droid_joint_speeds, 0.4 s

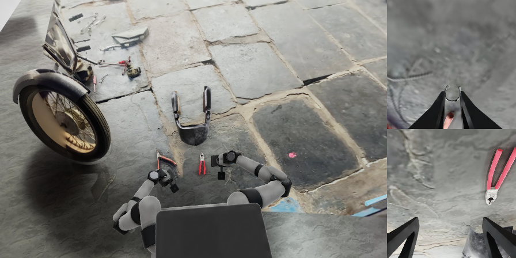R joints -44 52 -64 -100 -71 -29 -49, 442 -182 166, 30 -4 -95, 11 99 0, 69. L joints -3 40 -29 -104 -70 -25 -74, 386 165 49, 4 5 -100, -57 82 2, 17. Camera -131 15 1461, 54 -3 -84, -8 -100 -1

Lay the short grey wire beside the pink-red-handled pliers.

[0.00, 0.00, 0.00, 0.00, 0.00, 0.00, 0.00, 0.23, -0.14, -0.37, -0.08, 0.25, -0.28, 0.05, -0.04, 0.98]
